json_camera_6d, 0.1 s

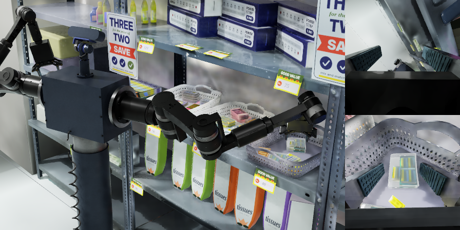R 504 93 1974, 13 44 89, 98 10 -19, 73. L -619 -189 2481, 15 79 59, 97 -23 6, 84. Base. Camera 869, 0 -93 -37
{"right": {"position": [0.504, 0.093, 1.974], "rotation": [0.171, -0.892, 0.418, 0.976, 0.097, -0.193], "gripper": 0.073}, "left": {"position": [-0.619, -0.189, 2.481], "rotation": [-0.186, -0.565, 0.804, 0.972, -0.227, 0.064], "gripper": 0.084}, "base": [0.000, 0.000, 0.000]}

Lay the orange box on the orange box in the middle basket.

{"right": {"position": [0.477, 0.082, 1.972], "rotation": [0.155, -0.945, 0.288, 0.981, 0.112, -0.161], "gripper": 0.074}, "left": {"position": [-0.619, -0.189, 2.481], "rotation": [-0.186, -0.565, 0.804, 0.972, -0.228, 0.064], "gripper": 0.084}, "base": [0.000, 0.000, 0.004]}
